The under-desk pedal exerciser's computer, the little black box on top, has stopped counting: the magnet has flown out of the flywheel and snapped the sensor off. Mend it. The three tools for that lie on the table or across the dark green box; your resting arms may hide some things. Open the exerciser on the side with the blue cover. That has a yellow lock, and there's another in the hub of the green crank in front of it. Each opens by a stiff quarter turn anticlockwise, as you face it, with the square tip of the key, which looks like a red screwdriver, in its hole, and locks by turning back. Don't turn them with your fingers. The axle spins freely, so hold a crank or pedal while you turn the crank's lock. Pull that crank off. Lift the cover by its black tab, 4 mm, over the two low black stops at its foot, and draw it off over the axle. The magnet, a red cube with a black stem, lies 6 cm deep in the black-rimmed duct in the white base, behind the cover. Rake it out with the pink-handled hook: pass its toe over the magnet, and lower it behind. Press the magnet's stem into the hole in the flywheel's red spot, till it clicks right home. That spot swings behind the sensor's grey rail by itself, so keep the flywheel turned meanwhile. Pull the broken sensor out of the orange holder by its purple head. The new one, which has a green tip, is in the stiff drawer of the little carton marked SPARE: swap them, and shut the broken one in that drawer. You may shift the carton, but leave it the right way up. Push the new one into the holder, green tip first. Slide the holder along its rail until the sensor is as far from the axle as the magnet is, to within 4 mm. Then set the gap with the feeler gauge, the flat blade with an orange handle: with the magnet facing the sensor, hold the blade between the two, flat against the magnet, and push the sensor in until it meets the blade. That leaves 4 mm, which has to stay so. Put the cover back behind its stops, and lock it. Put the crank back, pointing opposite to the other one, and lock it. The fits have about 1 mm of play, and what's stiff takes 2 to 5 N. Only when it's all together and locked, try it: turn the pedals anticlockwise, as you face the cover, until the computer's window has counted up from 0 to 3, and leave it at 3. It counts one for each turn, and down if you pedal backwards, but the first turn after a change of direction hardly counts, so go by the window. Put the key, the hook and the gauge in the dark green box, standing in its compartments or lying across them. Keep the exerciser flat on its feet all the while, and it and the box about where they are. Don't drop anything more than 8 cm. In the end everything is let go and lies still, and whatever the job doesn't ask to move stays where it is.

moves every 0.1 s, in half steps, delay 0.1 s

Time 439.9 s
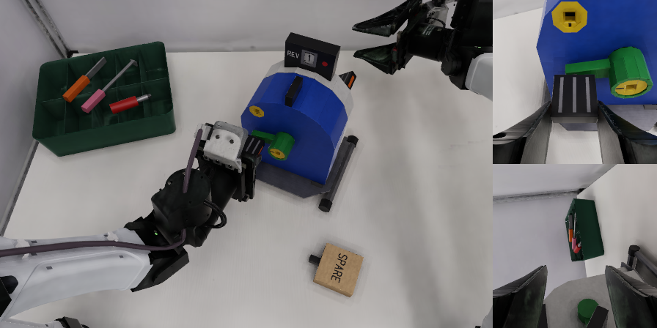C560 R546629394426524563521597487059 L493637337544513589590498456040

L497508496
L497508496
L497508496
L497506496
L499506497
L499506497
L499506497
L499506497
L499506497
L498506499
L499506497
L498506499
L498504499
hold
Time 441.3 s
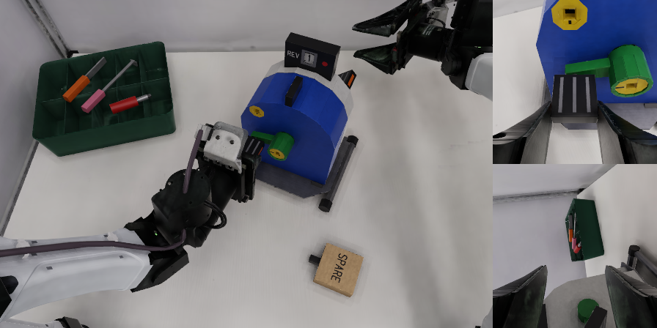C560 R546629394426524563521597487059 L493637337544513589590498456040

L505520496
L510540494
L523558487
L536570483
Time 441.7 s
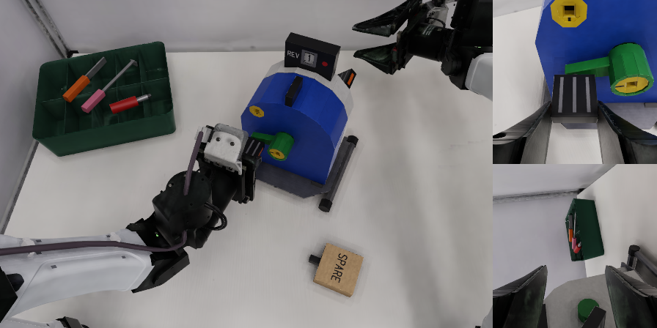C560 R546629394426524563521597487059 L493640336544513589590498456040

L553558474
L562544470
L568522467
L574506465
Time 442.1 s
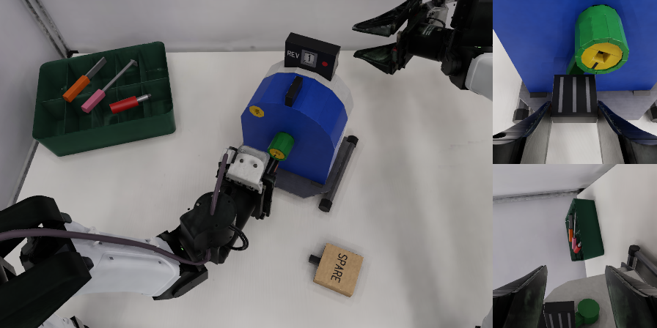C560 R546629394426524563521597487059 L502648332544513589590500456040

L573482467
L570464468
L557448474
L546436479497500494490
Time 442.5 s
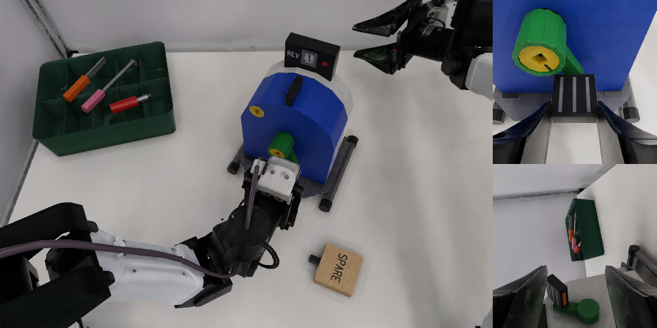C560 R546629394426524563521597487059 L511645327543514589590502457040

L530424487497502494490
L520412493498500492490
L498404504500498491490
L479398514502496492490
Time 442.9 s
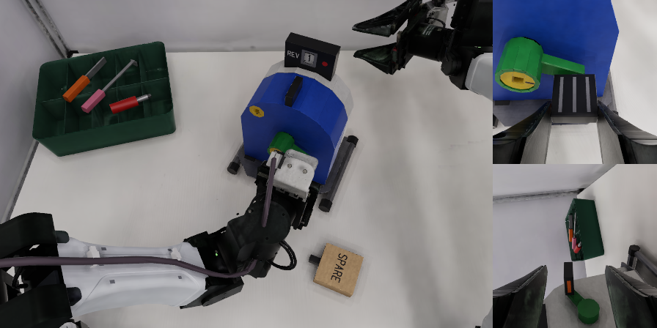C560 R546629394426524563521597487059 L515637325546516587588501453040

L454410525501494494490
L436428533501494498490
L423462537499494502490
L420490538497496505490
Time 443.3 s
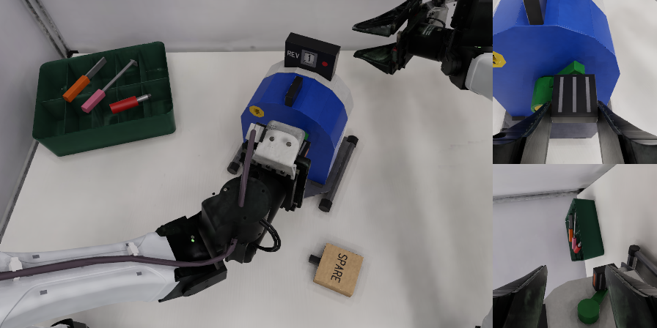C560 R546629394426524563521597487059 L508623329544512589590496456040

L425520537499500506490
L432540533498504508490
L450556525499506506490
L463562518500508504490
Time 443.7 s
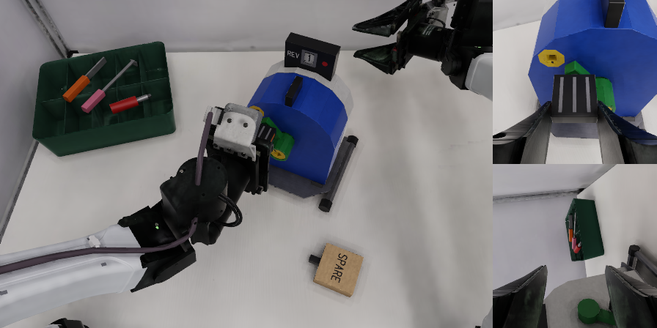C560 R546629394426524563521597487059 L495627335541514590591497459040

L481560510503508504490
L490560506503508504490
L500564500503506504490
L508568498502504505490
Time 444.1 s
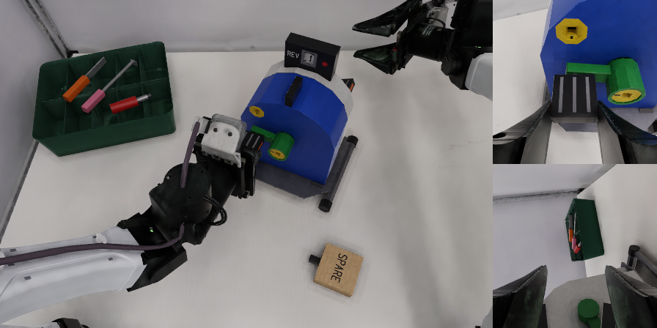C560 R546629394426524563521597487059 L492635336543513589590496457040

L524572490502504505490
L534570484
L548558479
L557546474
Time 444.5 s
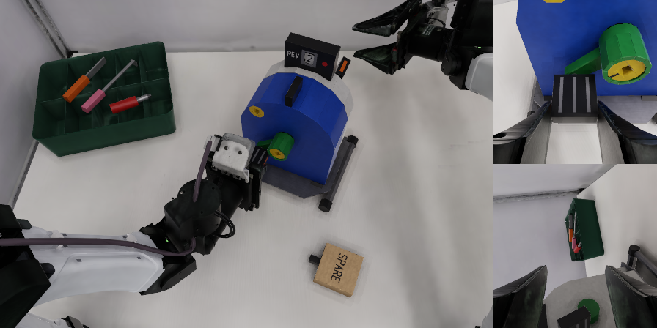C560 R546629394426524563521597487059 L497645334545515588589497455040

L566524470
L574510465
L573486467
L570468468
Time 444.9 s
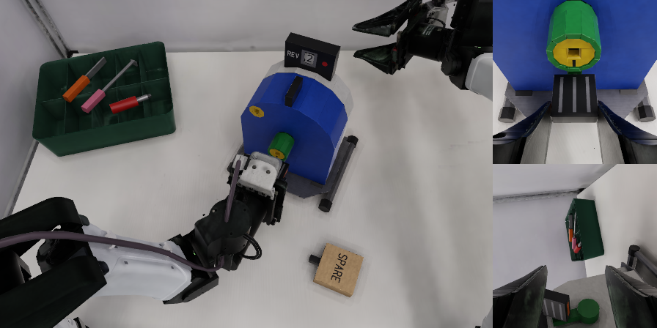C560 R546629394426524563521597487059 L506648329544514589590500456040

L560452474
L550438479498500495490
L534426484497500494490
L524414490498500492490
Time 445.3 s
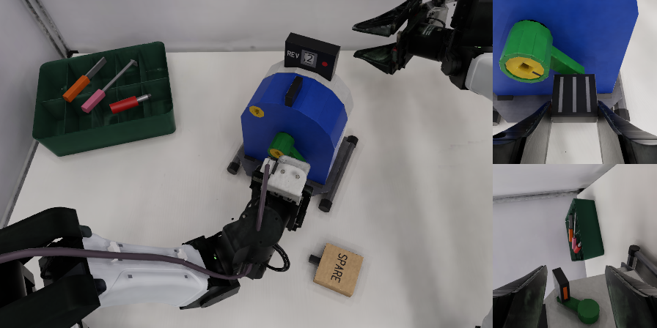C560 R546629394426524563521597487059 L513643326543516589590502456040

L504404500500500491490
L485398510502498492490
L460406524502494492490
L440422531502494496490
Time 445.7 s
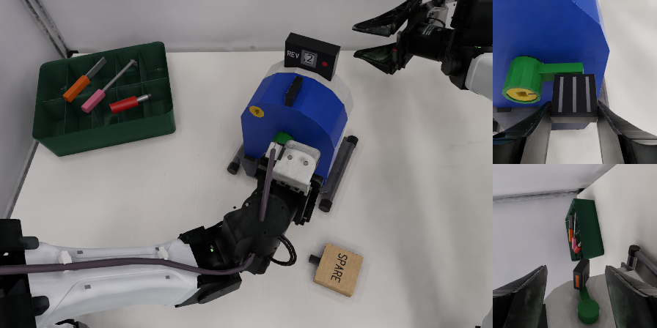C560 R546629394426524563521597487059 L514630325547514587588499453040

L424454538500494500490
L419482540498496504490
L423514537499500506490
L431534535498502508490
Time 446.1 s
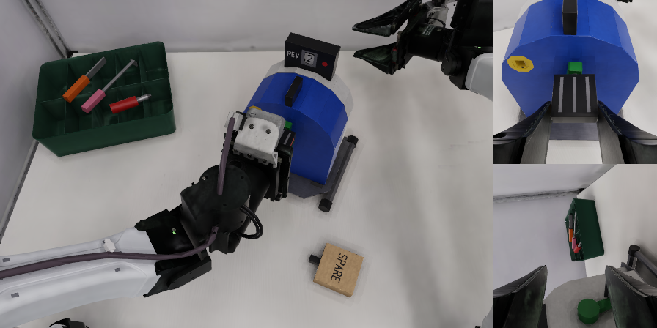C560 R546629394426524563521597487059 L502622332543512590590496457040

L446552528498504508490
L459562521499506506490
L477562513501508503490
L486564508504508502490
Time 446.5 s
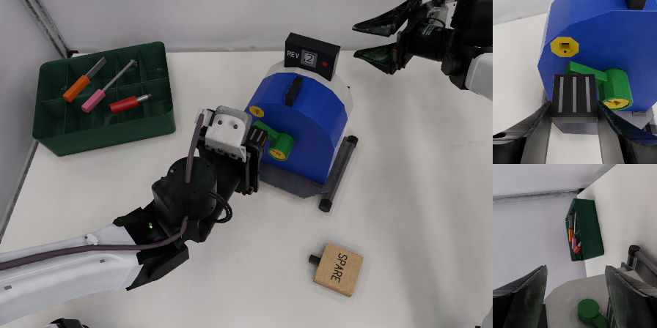C560 R546629394426524563521597487059 L493630336542514590591496458040

L496562503503506504490
L504558500503504504490
L508550498502504505490
L511542497502504505490
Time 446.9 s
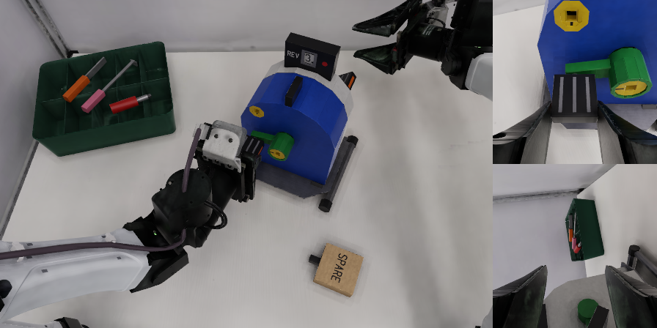C560 R546629394426524563521597487059 L493638336543514589590496457040

L512534495
L512528495
L511526497
L511524497
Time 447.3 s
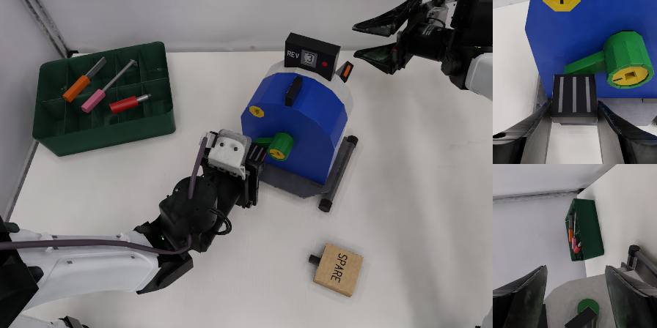C560 R546629394426524563521597487059 L494642335544514589590497456040

L511524497
L509524496
L505518498
L503514499
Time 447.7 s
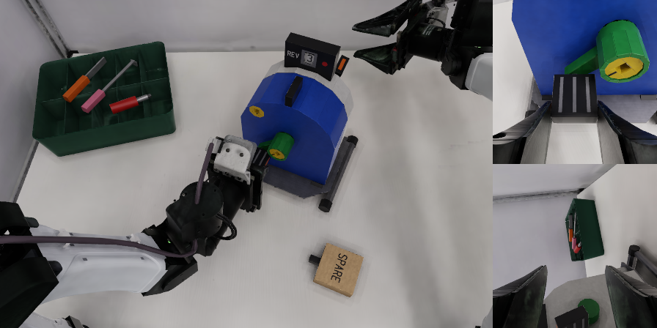C560 R546629394426524563521597487059 L496644335544514588590497456040

L499510502
L499510502
L499510502
L499510502
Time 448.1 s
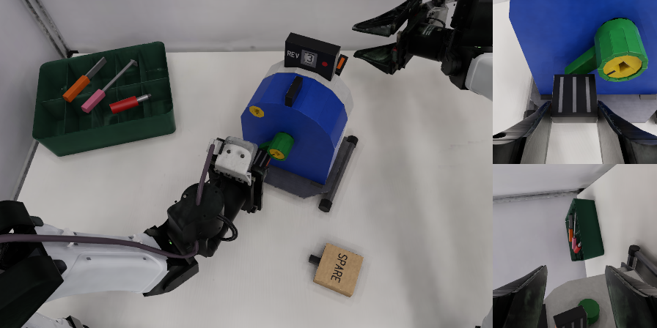C560 R546629394426524563521597487059 L496644335544514588590497456040

L499510502
L499508502
L499506502
L497504501
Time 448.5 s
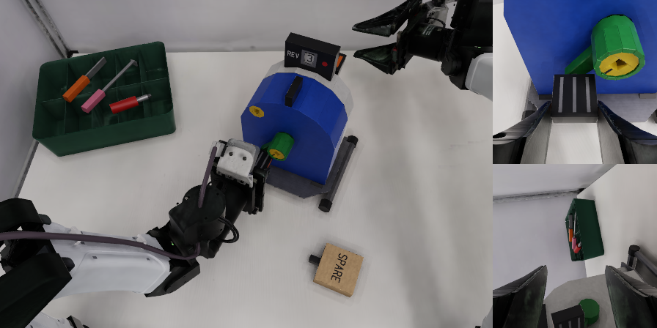C560 R546629394426524563521597487059 L497645334545514588589498455040

L497504501
L497504501
L497504501
L497504501
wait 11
L500504500500498500519
L500502500500498500519
L500502500500498500519
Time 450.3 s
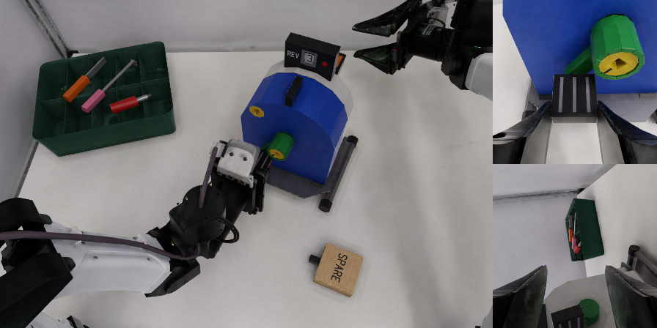C560 R546629394426524563521597487059 L495648334543517589590500456055

L508482502504502493500
L518458505509504487500
L520454504510506485500
L520456504510506485500
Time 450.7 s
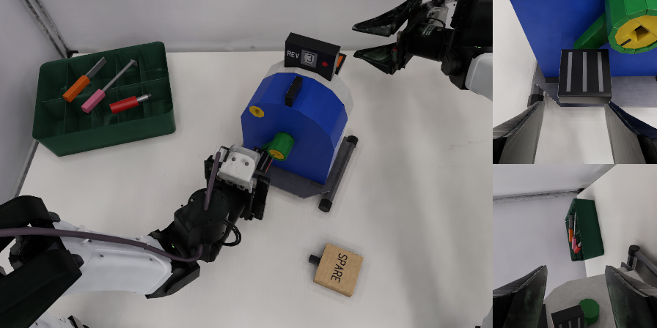C560 R546629394426524563521597487059 L494651334541521589591502458058

L505458478510504485500
L490462451508504489500
L485472448505504491500
L479478443504502493500
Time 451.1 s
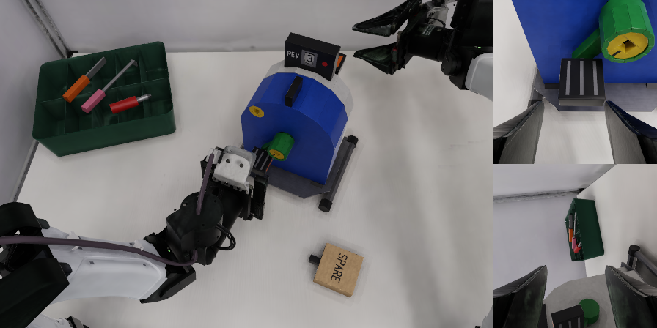C560 R546629394426524563521597487059 L494646329545514588589499455058

L477480451502498492500
L471486450501496494500
L474484456501496494500
L470480454501496489500
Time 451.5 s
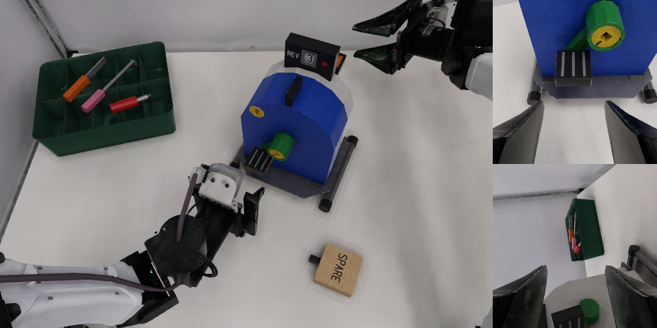C560 R546629394426524563521597487059 L491640322546508588589497454058

L463480450500496488500
L467494459498496492500
L479506475495496497500
L488526493494496503500
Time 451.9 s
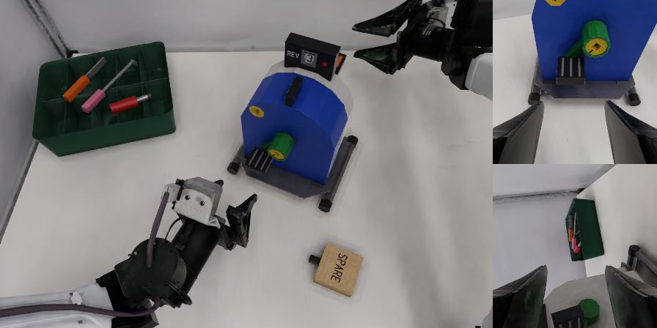C560 R546629394426524563521597487059 L488632316547500588588491453058

L490540497491496509500
L491538495491498509500
L493534496492498507500
L494530494492498507500
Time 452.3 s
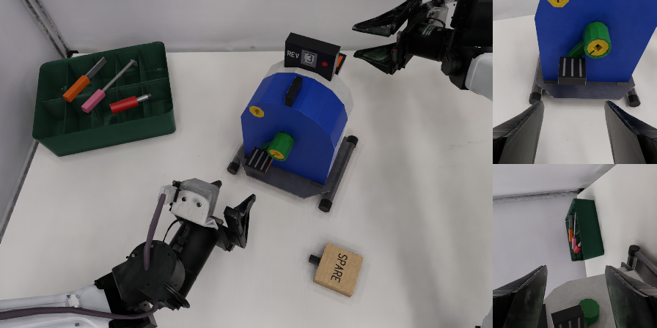C560 R546629394426524563521597487059 L487634316545502589589491455058

L497524496494498506500
L499514497
L498506499
hold
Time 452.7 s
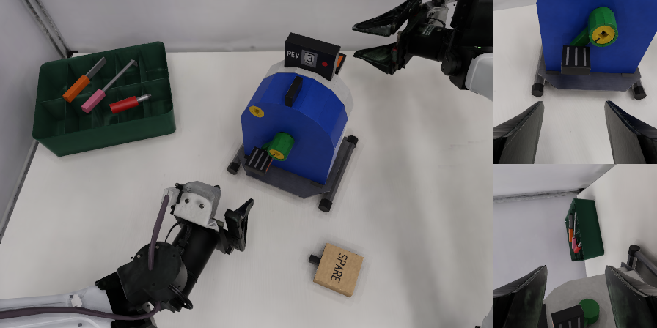C560 R546629394426524563521597487059 L487637316544506589590493456058

hold
L500496500
L502494501
L502494501
L502494501
L502494501
L502494501
L502494501
L503494499
L503494499
L502494501
L500494500
L500494500
L500496500
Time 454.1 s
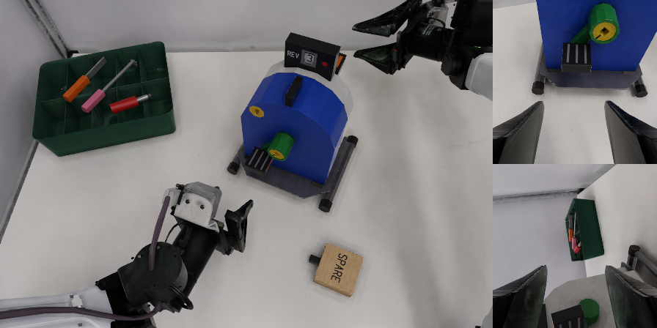C560 R546629394426524563521597487059 L486637316544506589590493456058

hold
hold
hold
hold
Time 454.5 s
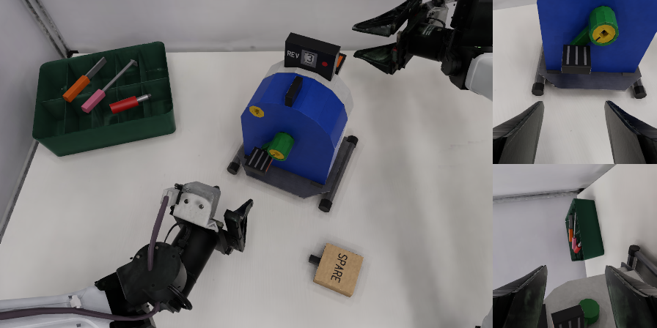C560 R546629394426524563521597487059 L486637316544505590590492456058

hold
hold
hold
hold
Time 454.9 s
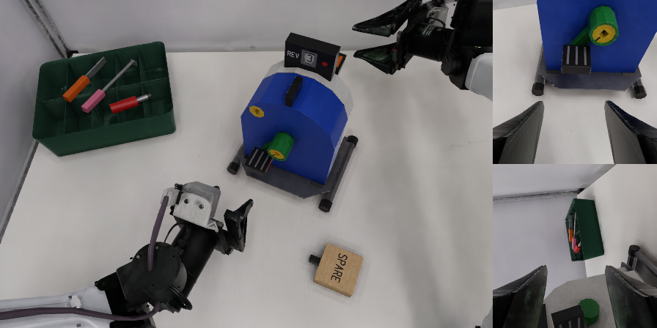C560 R546629394426524563521597487059 L486637316544505590590492456058

hold
hold
hold
hold
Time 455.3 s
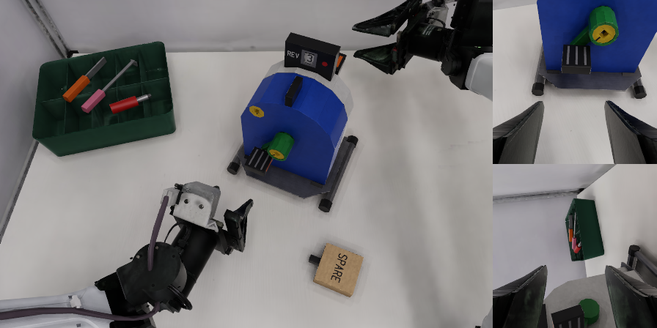C560 R546629394426524563521597487059 L486637316544505590590492456058

hold
hold
hold
hold
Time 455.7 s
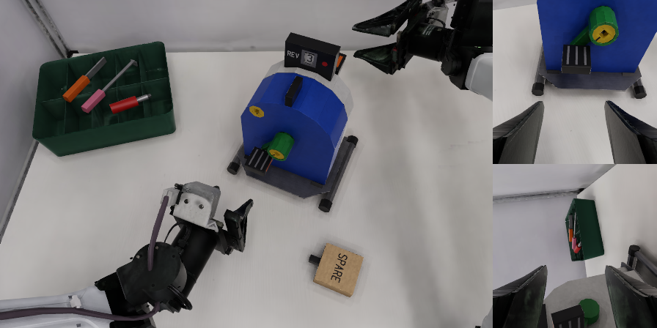C560 R546629394426524563521597487059 L486637316544505590590492456058

done
